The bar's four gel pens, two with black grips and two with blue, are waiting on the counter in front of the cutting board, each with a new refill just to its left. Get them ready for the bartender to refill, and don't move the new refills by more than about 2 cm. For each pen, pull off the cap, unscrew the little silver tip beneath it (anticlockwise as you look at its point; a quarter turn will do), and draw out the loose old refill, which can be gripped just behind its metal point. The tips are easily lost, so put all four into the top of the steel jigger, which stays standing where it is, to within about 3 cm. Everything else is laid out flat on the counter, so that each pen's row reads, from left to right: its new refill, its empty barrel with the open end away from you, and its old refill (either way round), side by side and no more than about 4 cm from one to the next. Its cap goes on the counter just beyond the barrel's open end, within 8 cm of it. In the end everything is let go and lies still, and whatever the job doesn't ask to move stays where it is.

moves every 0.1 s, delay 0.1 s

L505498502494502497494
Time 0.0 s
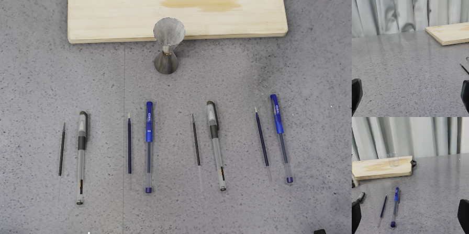C572 R569653258489502599599511510100 L433657258507508599599511492100

L510495504487505495494
L518491508479507492487
L523486511475507489489
L527487516472506488484
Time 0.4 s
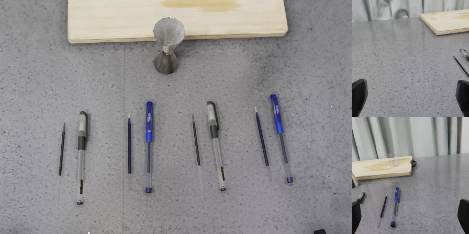C572 R569653258489502599599511510100 L436657259512524596599506487087

L530490519470504489488
L531494521470501492482
L523496515480499496487
L521497517480497499494
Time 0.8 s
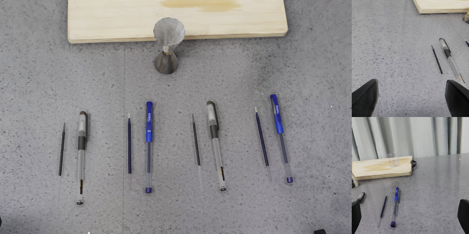C572 R569653258489502599599511510100 L446654265521552583598489483064

L527501523477494503486
L538505528472493504486
L547512529473489507480
L550518528476487511486
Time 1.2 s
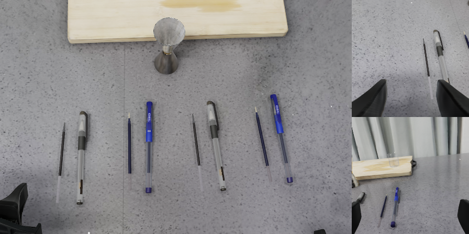C572 R569653258489502599599511510100 L457655275515574566599488491045

L545520521482487512486
L538518515488487512491
L520514506493491509500
L505511500497494506500
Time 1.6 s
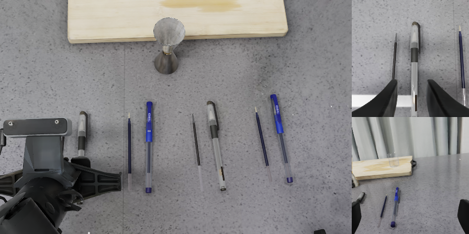C572 R569653258489502599599511510100 L475666284501587549600497503027

L495508497499497504500
L494506497500498503500
L492502496501499503500
L489497495501499503500
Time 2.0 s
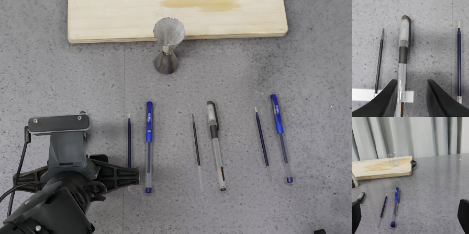C572 R569653258489502599599511510100 L478671285499589546600498506027

L488493495501499503500
L488492495501498504500
L488492494501498504500
L487492494501498504500
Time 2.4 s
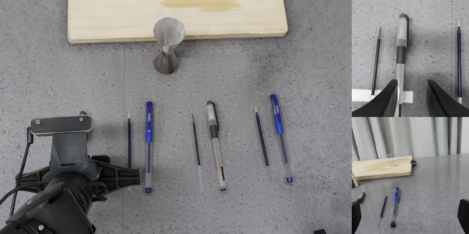C572 R569653258489502599599511510100 L479672285499588547600498505027

L488492494500499503500
L491494496
L495497498
L497499499
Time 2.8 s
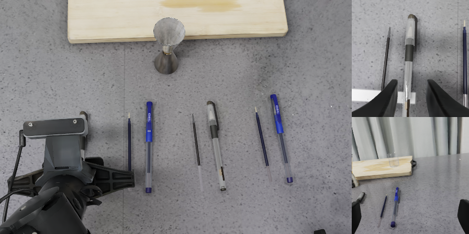C572 R569653258489502599599511510100 L476670284497588547600500507027

hold
hold
hold
hold
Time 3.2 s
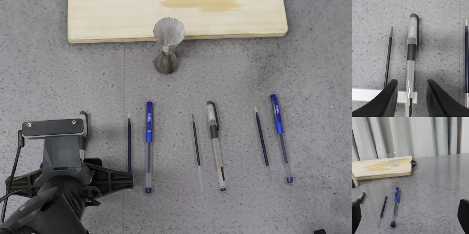C572 R569653258489502599599511510100 L476670284496588547600501506027

L499508500501501500500
L498516501501502500500
L500519502
L502518503
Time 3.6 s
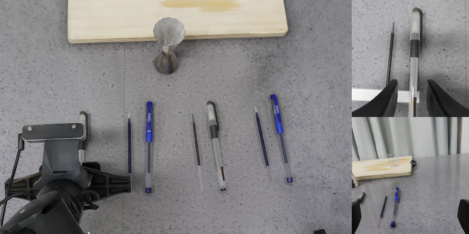C572 R569653258489502599599511510100 L475674283496588547600502504027

L502517503
L502517503
L502512503
L502507503
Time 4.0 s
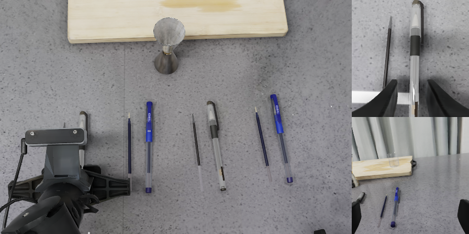C572 R569653258489502599599511510100 L475678283497588548600502504027

L502504503
L502504502
L502504502
L502503502
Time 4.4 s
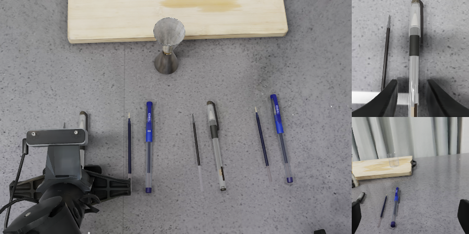C572 R569653258489502599599511510100 L475678284497588548600502504027

L501502502500500499473
L501501501500500499473
L500501501500501500488
L500501500500501500490
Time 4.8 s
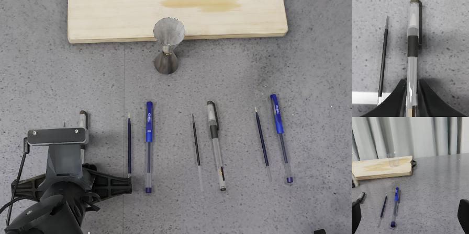C572 R569653258489502599599511510100 L475679284497588548600501504010

L500501499500500500490
L500500499500500500490
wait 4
R494496502496497495494 L500485500
R488492505492493490494 L501469500
R481486509488489484488 L505465498502509502490
R476475511488486480491 L509467497504517502490
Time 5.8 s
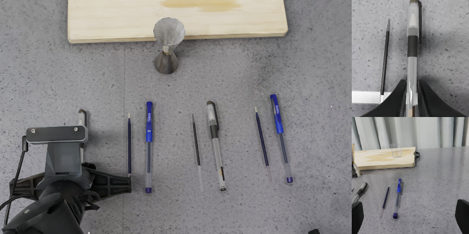C572 R566656259485511598599507514092 L475676284497588548600502503010

R473472514489483478488 L512477497505526503490
R470474516490482478491 L512483497506530504490
R468477517491481478488 L513487498507532504490
R467479518491480479491 L512490498507532503490
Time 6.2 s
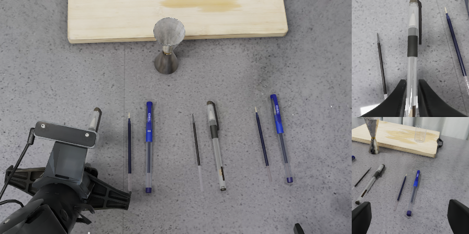C572 R557651262471532590593487534076 L477670282506586550597508476010

R465481517492478480488 L513490499507532502490
R462482515493477482491 L514489499508532502490
R458484514494475483488 L515489499508532502490
R457486514494476484492 L516488499509532501490
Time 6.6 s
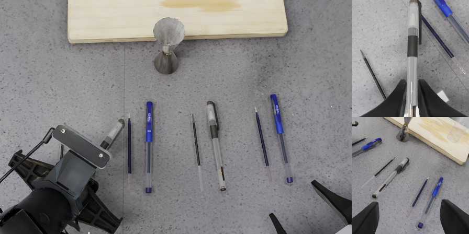C572 R545649267461551577576471558060 L479669280518585550581516443010

R454490512494475484489 L516488499509532501490
R452493510494475484492 L516487499509532500490
R451497508494475485488 L515487499508531501490
R451500507494474485492 L515487498508531501490
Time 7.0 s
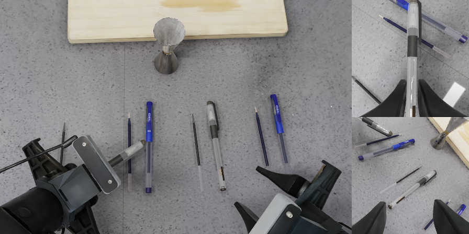C572 R531651271453567558549464580046 L481669277531584544553523418010

R451504504495474485489 L515486498508531501490
R450506502496473486492 L514486498508531501490
R454506498496475489491 L514485500507528500490
R459506497496477490494 L514485501507524499490
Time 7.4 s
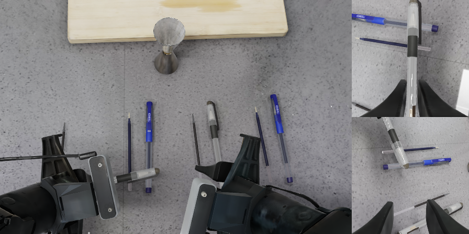C572 R515657273453580538515465592032 L482669274540585535517530406010

R474497495498486495500 L513487503504514497490
R487489494499493500500 L511489504502505495490
R496483494500498502500 L510489505501500494490
R498482495 L510489505500498494490
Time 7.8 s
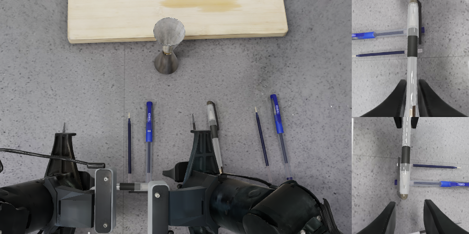C572 R507662273455584529498466594028 L483668273543585530499534406010

R498482495500499503500 L510490505500498494490
R499482496499500503500 L510490505500497494490
R499484496 L508492504500498495490
R500488496 L506494503500498496490
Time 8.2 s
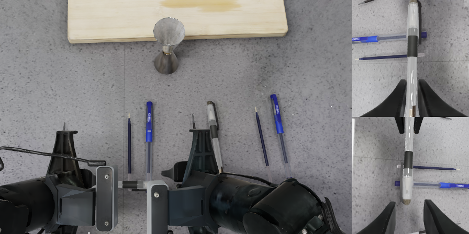C572 R506660273455585528497467594028 L484667273545584531500534406010

R500492498 L503497503
R500496499 L502498502
L501499502
hold
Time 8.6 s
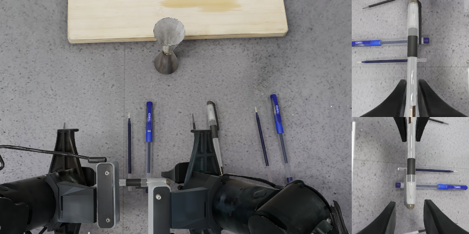C572 R506658272453584528498467594028 L485666274547583531502534406010

hold
hold
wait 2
R497506504501500501500
R494512506
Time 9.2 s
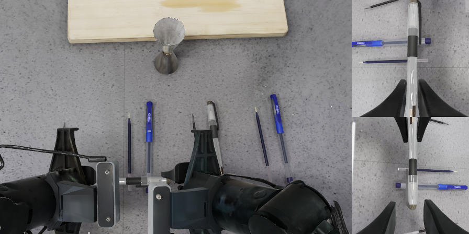C572 R506658272453584528498467594028 L486666274547582531503534406010

R492517508
R492523509501499501500
R494523507
R496520506
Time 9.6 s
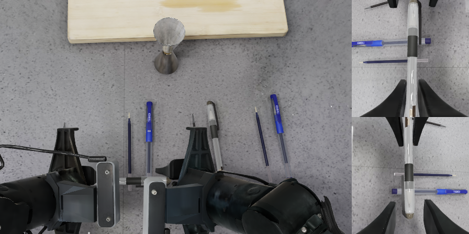C572 R504661274451582529499466594028 L486666274547582531503534406010

R499514504
R501511503
R501509502
R501508502
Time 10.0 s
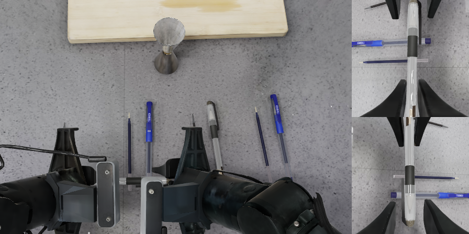C572 R503663275450582529499466594028 L486666274547582531503534406010

R501508501
R501508501
R501507501500500498471
R501504501500500499471
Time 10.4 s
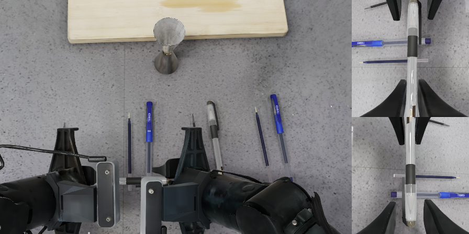C572 R503664275450582529499466594021 L486666274547582531503534406010

R501502501500500499486
R501502500500500499486
R500502500500500499486
hold
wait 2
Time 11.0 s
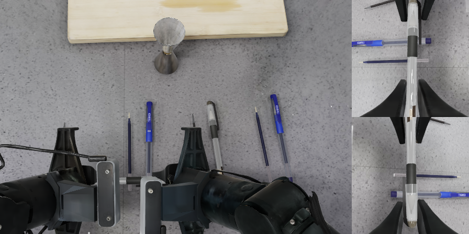C572 R503665275451582529499466594014 L486666274547582531503534406010

hold
R506501500 L494499500
R512501500 L489500500
R517501500 L485500499
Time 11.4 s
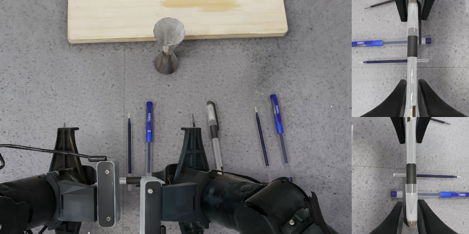C572 R503665275451582529499466594014 L485666274547582532502535406010

R521502499 L482500498
R509500503497506502490 L479501493
R495495507495513506490 L478502488
R484491514493521510490 L477504484
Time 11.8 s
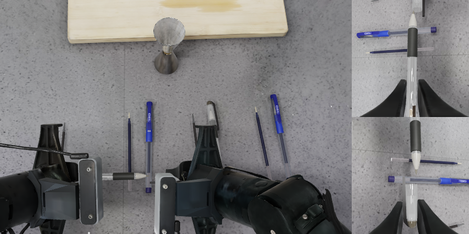C572 R508667277453583530502467595014 L480664275547581534503537407010

R477490521493526512490 L477505483497501501490
R473489524493529512490 L484505487497501501490
R473487525493529513490 L491506490497501501490
R473486526493529513490 L496506492497501501490
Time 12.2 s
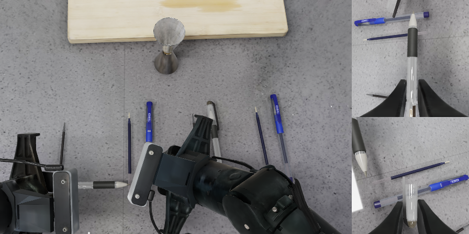C572 R502667283455582535532479592014 L474664272547581534503537407010

R473485526493529513490 L498507493496500500490
R473483526494529514490 L498507493496500500490
R475483525494529513490 L498507493496500500490
R476482524494529512490 L498506495497500500490
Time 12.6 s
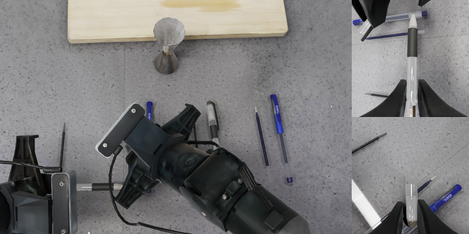C572 R492667292460581542567495574014 L474665271547582533502536407010

R477481523494529512490 L499503497
R477479523494529512490 L500501498
R478478524494528513490
R479477524494528513490
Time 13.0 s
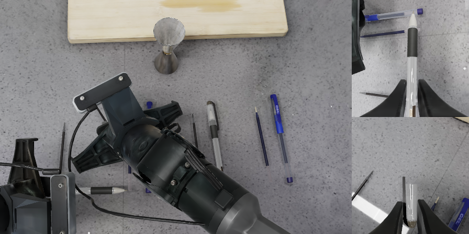C572 R484667299466582546586508550014 L473665270547582532502535406010

R480475523495528512490
R483477520495529512490
R486479517495529512490
R489489515498521509490
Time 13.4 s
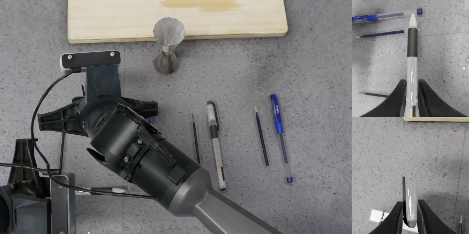C572 R476668307473584547596522516014 L473665270547582532502535406010

R491498514501514506490
R495504510503506503490
R498505506505502502490
R499498504507499502490
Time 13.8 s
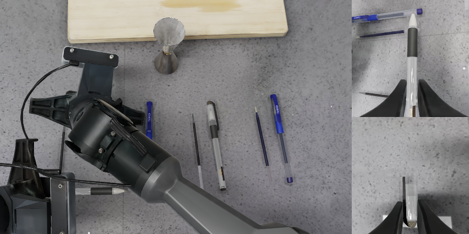C572 R473678310477585547596528497014 L473665270547582532502535406010

R501498502506498501490
R504497500504499499490
R505496499502499498490
R506496498502499498490
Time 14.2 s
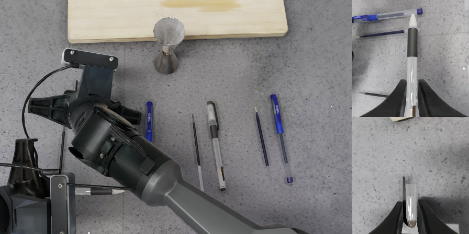C572 R472678311474582551595531499014 L473665270547582532503535406010

R506496498501499497490
R506496497501499497490
R506496497501499497490
R506496498501499497490
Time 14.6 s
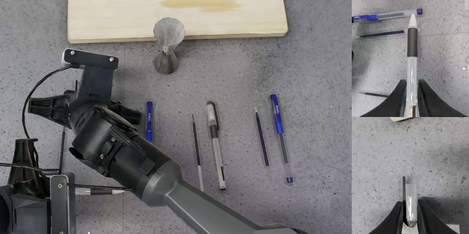C572 R471678311473582551595531499014 L473665270547582532503535406010

R506496498501499497490
R501496498501499497514 L500500500
R496496499501499498511 L500500501
R497491499501499497508 L500500501
R501488499501500497500
R502476498
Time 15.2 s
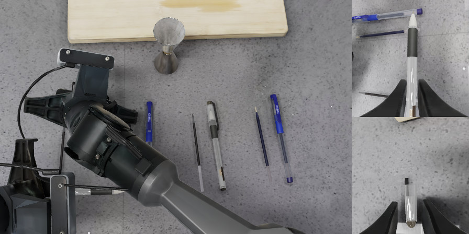C572 R470677312474582551595531499024 L473665270547582532503535406010

R502464498
R503457498 L500498502507499503490
R502451499503499500500 L501496504514498506490
R506442496504499503500 L503493506523498506490
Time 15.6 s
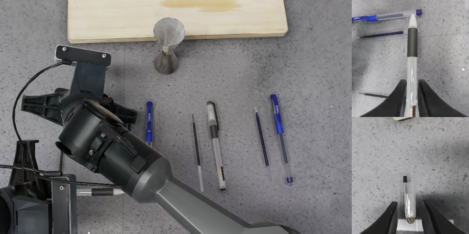C572 R471675311478584549596527497024 L474665270546582534502537407010

R510438491503499504500 L504489508529499504490
R517443480498499513500 L507486508532501499490
R522446471495500522500 L510482508533503494490
R529450463492501529500 L512480506531505488490
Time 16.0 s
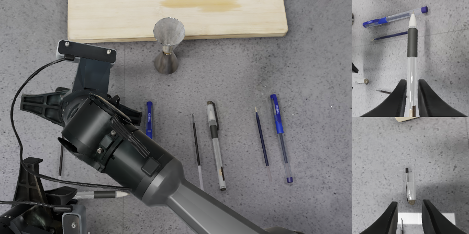C572 R473667306474586544595531495024 L474665269542573554500559419010

R533454460491502533500 L515478504530507483490
R534455457490502534500 L515476504526507481490
R520460473496501525500 L514477504518508483490
R519462472495502525500 L516474502514510480490
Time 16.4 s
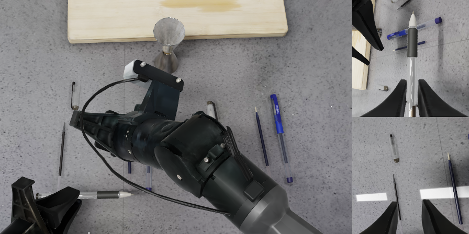C572 R486660292451581531581556483024 L476664269552552568507576436010

R523463466493502527500 L517474500508514476490
R530463457489503531500 L521476494502519474490
R531459455489503534500 L522481490496521477490
R531459455489503534500 L520486488492521482490
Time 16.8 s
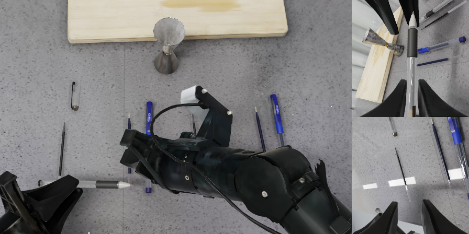C572 R496653280432570524563572471024 L478658272566533567520579442010

R526463459489501533500 L515490490494515488490
R519466462489500532500 L512490494497510493490
R499477474494498523500 L508491497499506495490
R482487483498497514500 L506491500500503496490
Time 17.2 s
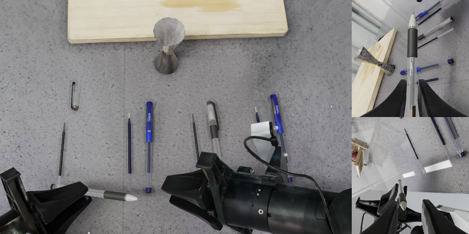C572 R507647270417550523537582457024 L480657269577530556519573434010

R480489490500496509500 L506492500500503496490
R485489493500497507500 L506492500500503496490
R490489494499497506500 L505493500500502496490
R491489494498496506500 L503496500
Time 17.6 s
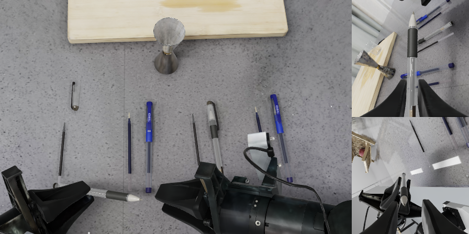C572 R505646268414546524533584458024 L481655269579529555519573434010

R491489493498496506500 L501498500
R491489492498496506500
R492490493498496506500
R494492494499496504500
